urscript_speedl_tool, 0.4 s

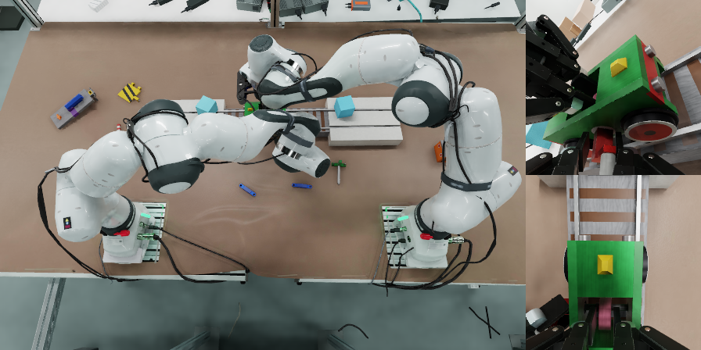R -7 1042 670, 3 100 0, -1 0 100, 21. L -4 1063 617, -50 48 72, 71 70 2, 30. Camera 1157, -2 93 36, 100 2 0

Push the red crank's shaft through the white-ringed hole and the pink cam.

speedl(in_tool([0.000, 0.000, -0.010, 0.00, 0.00, 0.00]), a=5) # right
rq_move(190) # right
speedl(in_tool([0.000, -0.001, 0.000, 0.00, 0.00, 0.00]), a=5) # left
rq_move(167) # left
